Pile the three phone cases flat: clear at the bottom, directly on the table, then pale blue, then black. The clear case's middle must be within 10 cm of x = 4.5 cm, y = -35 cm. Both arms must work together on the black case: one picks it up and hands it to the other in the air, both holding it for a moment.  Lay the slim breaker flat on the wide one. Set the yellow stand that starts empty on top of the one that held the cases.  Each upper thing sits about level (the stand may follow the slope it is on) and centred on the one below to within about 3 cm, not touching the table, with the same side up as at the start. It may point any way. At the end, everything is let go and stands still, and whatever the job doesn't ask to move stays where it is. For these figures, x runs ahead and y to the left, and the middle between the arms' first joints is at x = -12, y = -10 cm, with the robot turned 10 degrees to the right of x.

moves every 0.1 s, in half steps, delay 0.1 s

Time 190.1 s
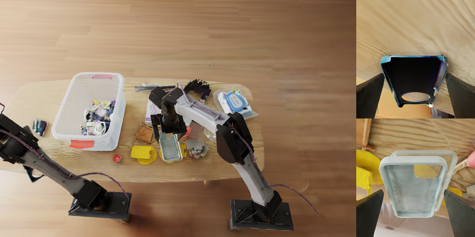C558 R487704350483598500596517522076 L333716338502600499575499566087

R500498502502500500486
R500498502502500500490
R500498502500500500490
R500498500500500500490
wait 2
R502486500
R502476500
R504472503
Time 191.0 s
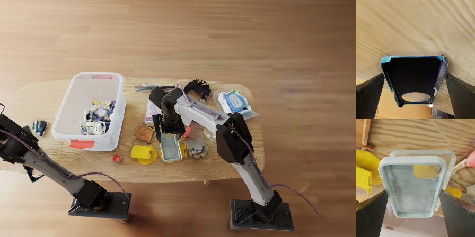C558 R487703350484599499596516522073 L333716338502600499575499566087

R501474504
R514484502 L500500500500500500479
R522488502504502503490 L500500500500500500479
R528490501 L500500500500500500488
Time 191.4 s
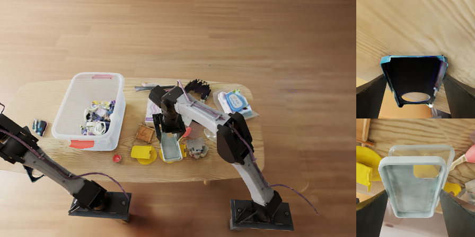C558 R488704350484599499596516522073 L333716338502600499575499566077

R527478498 L500500500500500500490
R522480502 L500500500500500500490
R515484505 L500500500500500500490
R512488504
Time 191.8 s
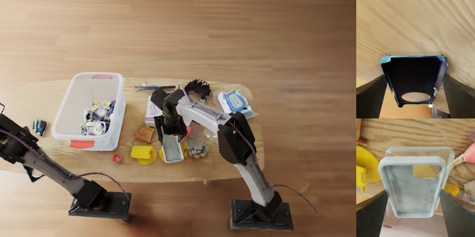C558 R489704349484599499596516522073 L333716338502600499575499566077

R508492501
R506496499
R508496499
R510496502
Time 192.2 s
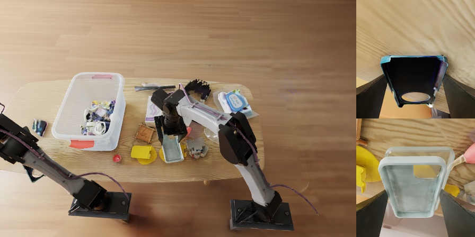C558 R489705349483599500596517522073 L333716338502600499575499566077

R510496504
R510496504
R510496504
R510496504
R510496504
R510496504
R508496501
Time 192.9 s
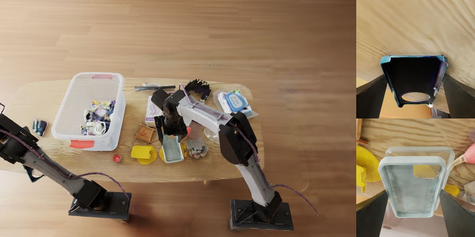C558 R489704349483598500596517522073 L333716338502600499575499566077

R508496501
R506496499
R506496499
R506496501
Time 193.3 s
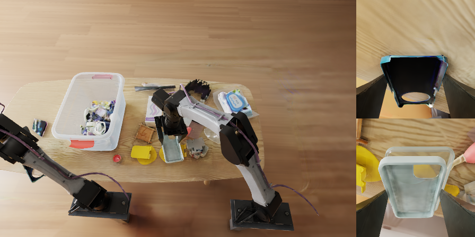C558 R489704348482598500596517522073 L333716338502600499575499566077

R504496501
R504496503
R504496503500500500515
R504496503500500500515
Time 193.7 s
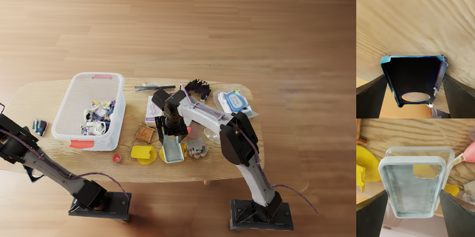C558 R489705348482598500596517522076 L333716338502600499575499566077

R502496502500500500511
R500494500
R498494500
R496494501
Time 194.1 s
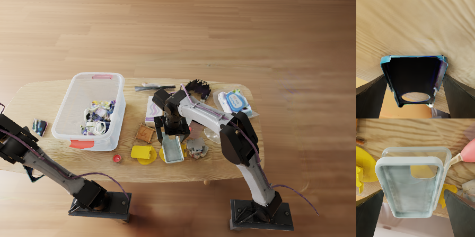C558 R490705348483599500596516521087 L333716338502600499575499566077

R500496502
R501496504
R499498504
R500502502
R498508502
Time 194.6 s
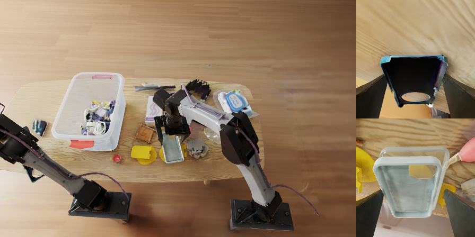C558 R490705349483599500596516521087 L333716338502600499575499566077

R496514501
R494516499
R494520499
R496518497
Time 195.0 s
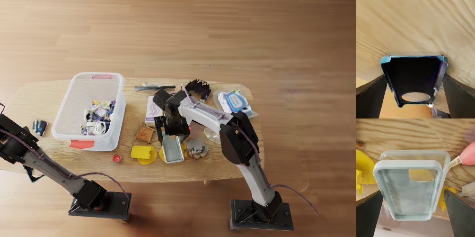C558 R490706349483598501596517521087 L333716338502600499575499566077

R496516497
R497514495
R496512497
R496512497
R496512497
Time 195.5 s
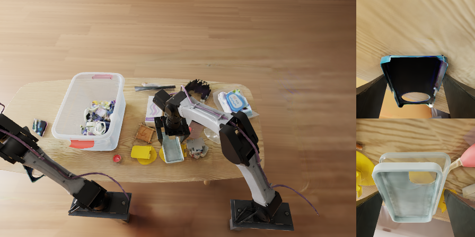C558 R490707349482598501596517521087 L333716338502600499575499566077

R499512496
R499510496
R501508496
R500508498
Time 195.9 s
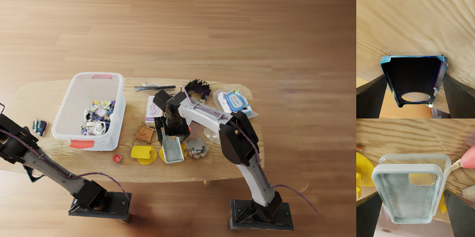C558 R490707349482598501596517521087 L333716338502600499575499566077

R500508498
R500506498
R500506500
R500506500
R500506500
R500504500
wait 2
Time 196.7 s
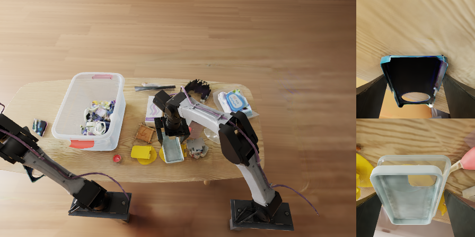C558 R490708349483598501596517521087 L333716338502600499575499566077

hold
hold
hold
R498498500500500500477
R498498500500500500477
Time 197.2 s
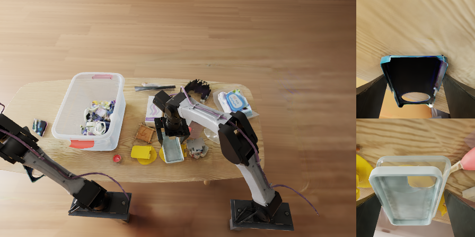C558 R490708349483599501596517521077 L333716338502600499575499566077

R498498502500500500487
R500498502500500500489
R498498502500500500489
R498498502500500500489
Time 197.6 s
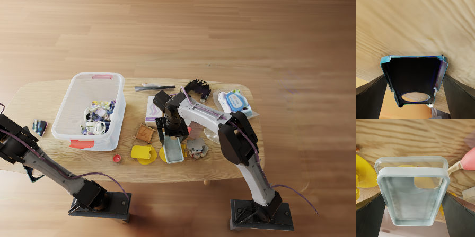C558 R490708349483599500596517521076 L333716338502600499575499566077

hold
hold
R495470503502500502490
R493444505503500505490
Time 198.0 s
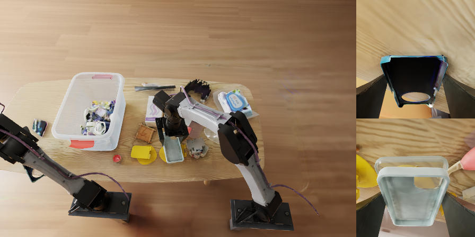C558 R490708349484599499596516521076 L333716338502600499575499566077

R498422502505502505490
R507412497505504505490
R526428480503520505490
R537436470505536505490
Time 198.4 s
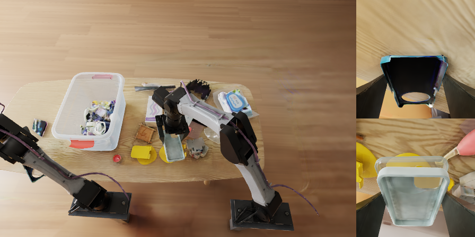C558 R492701347486599497597514520076 L333716338502600499575499566077

R554444452503546505490
R565456448502552502490
R551468464502542500490
R552478466502544498490
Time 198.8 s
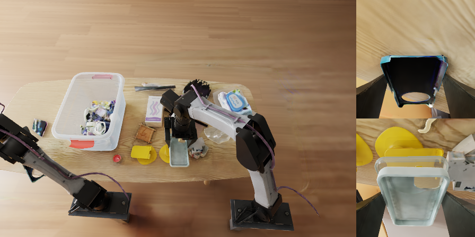C558 R500696339486599499599514500076 L333716338502600499575499566077

R559484461502548498490
R554482466502540498490
R556476469504544501490
R562480468504548501490
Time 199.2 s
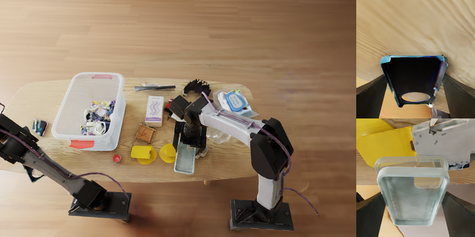C558 R507696333488599500598512482076 L333716338502600499575499566077

R578484458500556498490
R579484464502558498490
R579488472502560498490
R581494477502560498490
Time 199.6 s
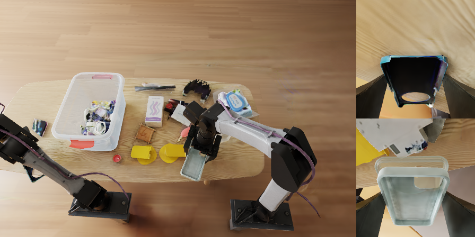C558 R520695326492600500590508458076 L333716338502600499575499566077

R584498481503560496490
R585502486501558496490
R588502492501558496490
R592506493501556494490
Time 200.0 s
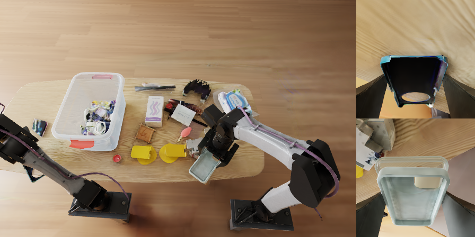C558 R532696324493600501574506433076 L333716338502600499575499566077

R594508497501556494490
R596510497499554494490
R565508497499538496490
R565510497499536494490 L496478501
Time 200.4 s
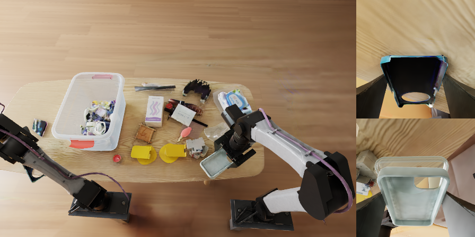C558 R546697325496600501553503415076 L333716338502600499575499566077

R573512500499540496490 L493458505501500504490
R563510496501532496490 L489458508503500507490
R566510495499534494490 L484442510505500509490
R574512496499538494490 L487420508503500507490
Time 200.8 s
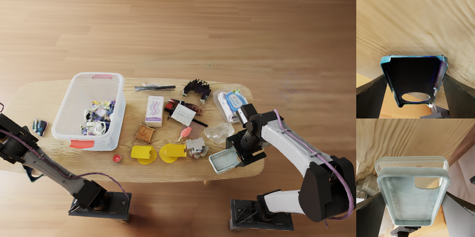C558 R555698327497600500538501407076 L334713337504600498575498566077

R572518496497540493490 L484398510505500509490
R558522493499536494490 L482390511506500511490
R538520490499528494490 L487404508507500509490
R530528491501520496490 L487404508508500513490
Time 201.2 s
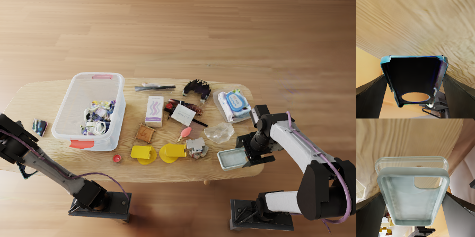C558 R565701327499600497519497402076 L334700338505600498575498566077

R527534494503512496490 L489402506510500516490
R524536490501508496490 L489402506509500518490
R519538485499504496490 L489400506513500522490
R513538484 L491404507514500525490
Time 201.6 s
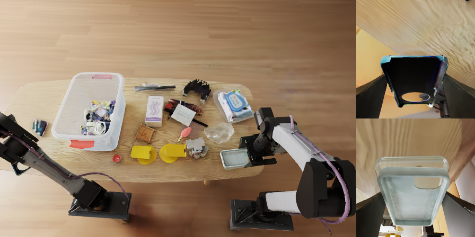C558 R567705329499600499514500401076 L332690338501600500575499566077

R511536484 L495406503514500525490
R511532484 L496404501516500527490
R511528484 L496410501514500525490
R509526483 L498420502513500520490
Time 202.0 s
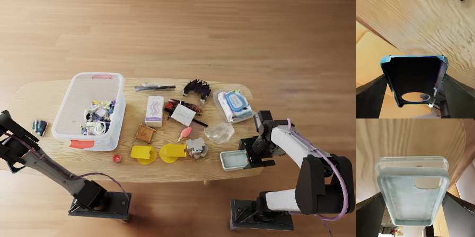C558 R568709328499600499514499401076 L332683338495600504575502566077

R509526485 L498434502511500518490
R509526485 L498438502509500518490
R509528483 L500432502509500518490
R509526483 L498430502511500518490
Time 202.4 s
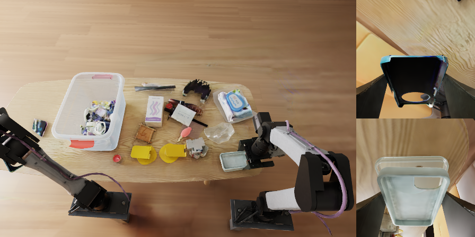C558 R568712329499600499514500401076 L332680338492600505575503566077

R509526483 L498430502511500518490
R509520483 L500434500509500518490
R509516483 L500440500510500516490
R509512483 L500444498508500515490
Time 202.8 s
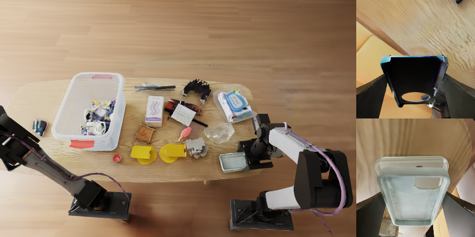C558 R568714328499600499514499401076 L332678339490599506575503566077

R509510485 L502446498508500513490
R509510485 L502448498508500513490
R509510485 L502448498508500513490
R506506489 L502454500506500511490
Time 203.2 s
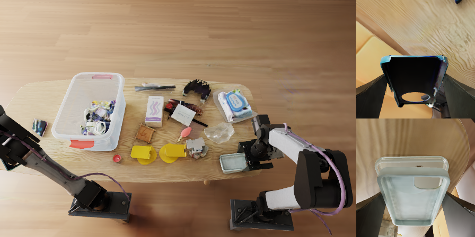C558 R568715327500600498514498401076 L332675339487599508575504566077

R505502495 L500472500505500507490
R505500495 L498492500
R505500497 L500506500
L502508500
